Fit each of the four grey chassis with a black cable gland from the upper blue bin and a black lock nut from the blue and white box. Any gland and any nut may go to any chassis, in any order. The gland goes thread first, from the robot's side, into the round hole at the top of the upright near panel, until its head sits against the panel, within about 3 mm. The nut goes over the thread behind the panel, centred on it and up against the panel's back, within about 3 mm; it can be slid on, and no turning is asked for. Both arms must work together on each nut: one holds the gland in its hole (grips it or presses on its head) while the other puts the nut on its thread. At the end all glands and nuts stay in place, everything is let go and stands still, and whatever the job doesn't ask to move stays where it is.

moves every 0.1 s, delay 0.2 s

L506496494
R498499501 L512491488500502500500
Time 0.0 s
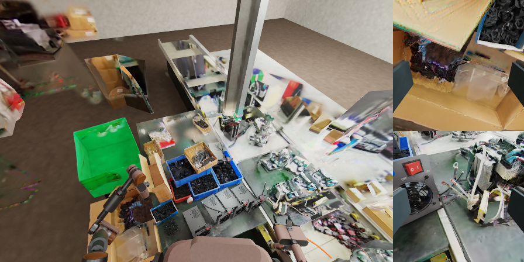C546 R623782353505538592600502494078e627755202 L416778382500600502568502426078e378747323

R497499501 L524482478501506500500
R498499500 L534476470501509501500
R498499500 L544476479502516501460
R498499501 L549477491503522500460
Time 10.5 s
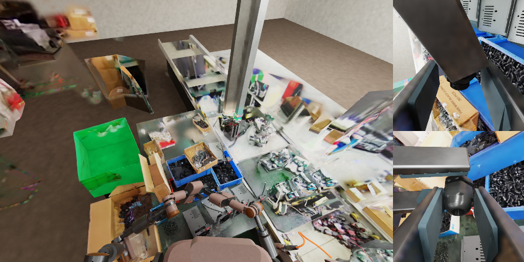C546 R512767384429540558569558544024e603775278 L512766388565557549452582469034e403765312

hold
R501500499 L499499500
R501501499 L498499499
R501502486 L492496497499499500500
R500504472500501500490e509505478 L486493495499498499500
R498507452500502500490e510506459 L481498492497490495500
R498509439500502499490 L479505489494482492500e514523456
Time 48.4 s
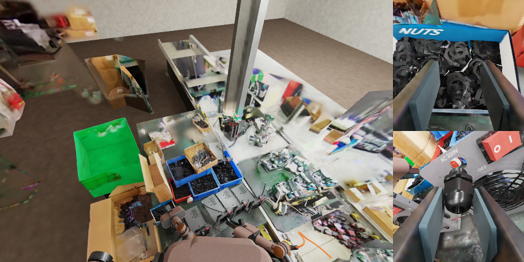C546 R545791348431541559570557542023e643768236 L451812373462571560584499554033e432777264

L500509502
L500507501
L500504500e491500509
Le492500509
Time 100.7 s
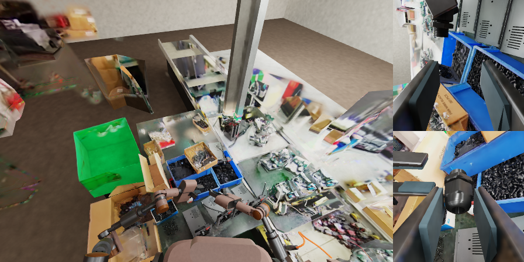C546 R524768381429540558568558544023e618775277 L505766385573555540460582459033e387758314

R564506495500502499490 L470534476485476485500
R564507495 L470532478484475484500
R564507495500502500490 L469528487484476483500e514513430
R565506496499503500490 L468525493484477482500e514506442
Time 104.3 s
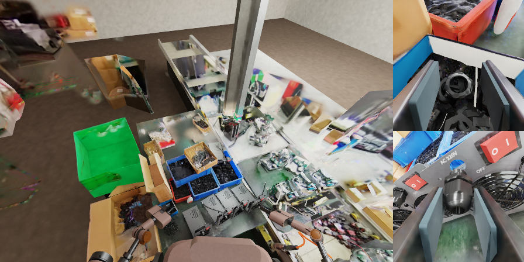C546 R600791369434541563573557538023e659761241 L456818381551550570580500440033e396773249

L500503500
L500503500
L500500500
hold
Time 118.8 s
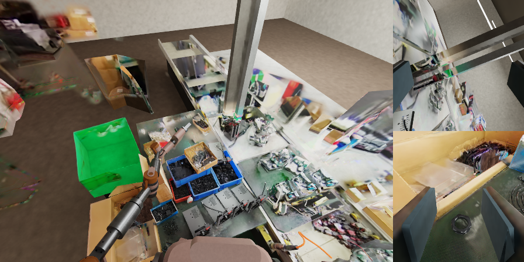C546 R453816320416542535539501592035e591776263 L483735491554496584527406478077e445704353

L497503500490493467500e507498499
L497503500490493467500e507497499
L497503500490493468500e507495499
L497503500491493467500e506495500
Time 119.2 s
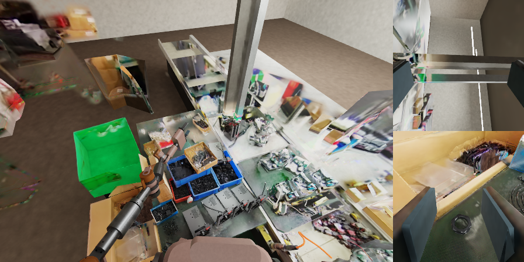C546 R453816320416542535539501592035e591776263 L482736491541488590483402494077e448703352

L498503499491493467500e505496500
L498504499491493468500e506495500
L498504499492493469500e505496500
L499503499493494468500e503496500
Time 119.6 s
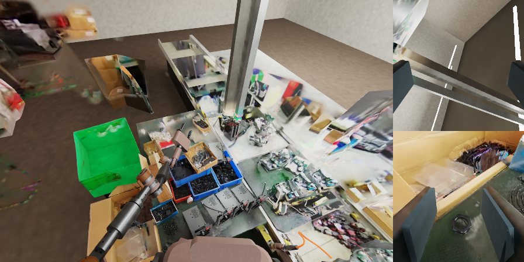C546 R453816320416542535539501592035e591776263 L482737491526486596441420504077e450701352

L499504499493494468500e503496501
L499504500493493469500e503495501
L500504499493493470500e503494501
L500503499494493470500e503493501
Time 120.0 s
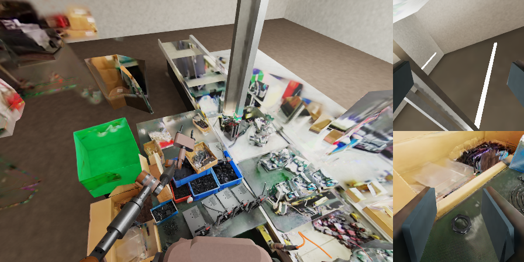C546 R453816320416542535539501592035e591776263 L482738491509490599409458504077e452699352

L500504499494494471500e502493501
L500504499494494471500e501493502
L501504498494493472500e501493502
L500503499495493473500e500494502
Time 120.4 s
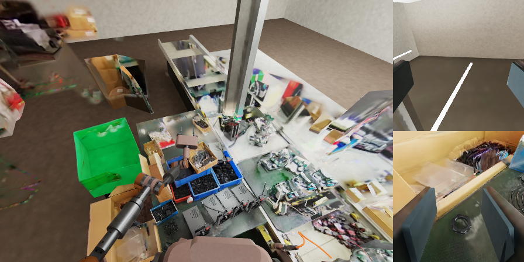C546 R453816320416542535539501592035e591776263 L482739490498497600400494498077e453697353

L501503499495493473500e500495501
L501504499495494474500e500495502
L501504498496494475500e499495502
L501503498496493477500e499496502
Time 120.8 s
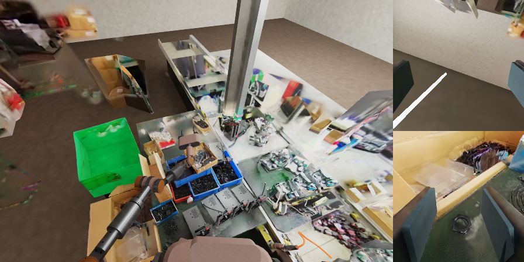C546 R453816320416542535539501592035e591776263 L483741490490508599406531488077e453694353

L502503499496493478500e499497501
L502503499496494478500e499496501
L502504498496494479500e498495502
L502503498497495481500e498496502
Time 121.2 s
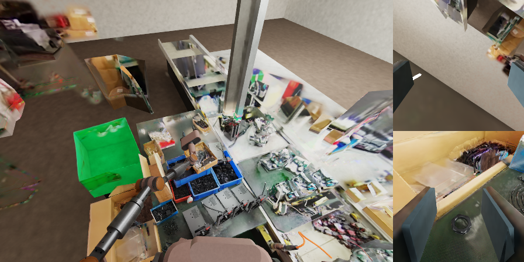C546 R453816320416542535539501592035e591776263 L483741489485519597422558477077e453692354

L501503499497495481500e498496502
L502502499497495483500e499497501
L502502499497495484500e499499501
L502503499497495486500e498499501
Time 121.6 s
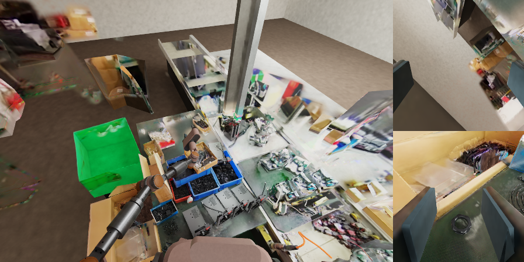C546 R453816320416542535539501592035e591776263 L484742489484528595442575468077e452690355

L502502499498496487500e498499501
L502502498498496488500e498498501
L502502498498497490500e499498501
L501502499498497491500e499499501
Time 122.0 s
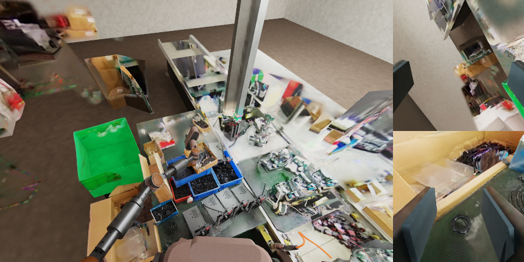C546 R453816320416542535539501592035e591776263 L486743488485536592461583461077e452690355

L501501500499498493500e499500500
L501501500499498494500e499500500
L500501500499498496500e500500500
L499501499e500500500
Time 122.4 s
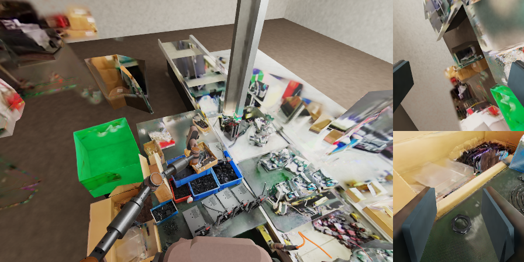C546 R453816320416542535539501592035e591776263 L486742488485539591471586458077e451689355

L501502499e499499500
hold
hold
hold
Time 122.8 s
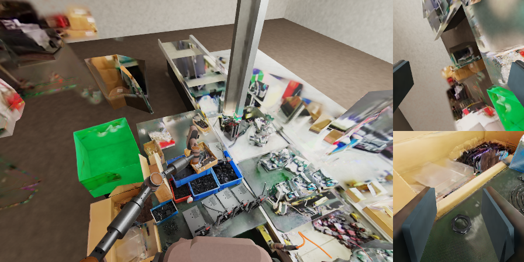C546 R453816320416542535539501592035e591776263 L486742488485540590474586457077e451689355

hold
R496506502
R492512504
R494514503
R498513501
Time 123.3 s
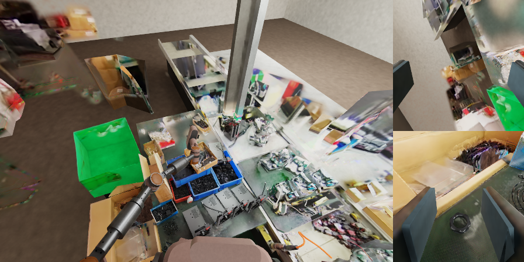C546 R452818321417543535539500592035e591776264 L486742488485540590474586457077e452689355

R500510500
R500508499
R500504500
hold
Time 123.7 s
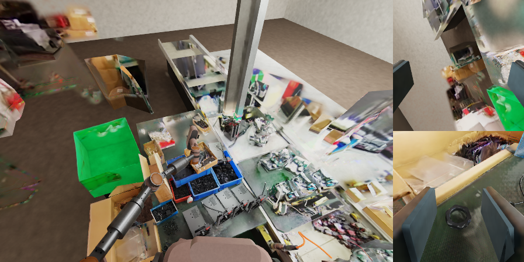C546 R452823322417543535539500592035e590775267 L486742488485540590474586457077e452689355

hold
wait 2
R499501500
R498503500
R499503500
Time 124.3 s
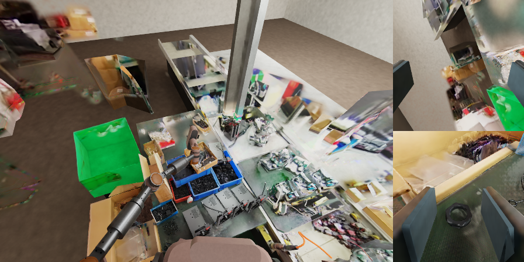C546 R452824322417543535539500592035e590775268 L486742488485540590474586457077e452689355

R500503500
R500503500
R500503500
R500503500
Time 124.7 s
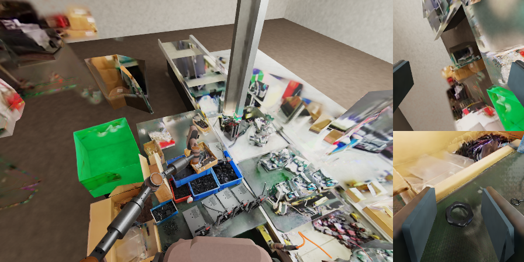C546 R451825322417543535539500592035e590775269 L486742488485540590474586457077e452689355

R500502500
R500502500
R500503500e497500495
R500502500e497500495
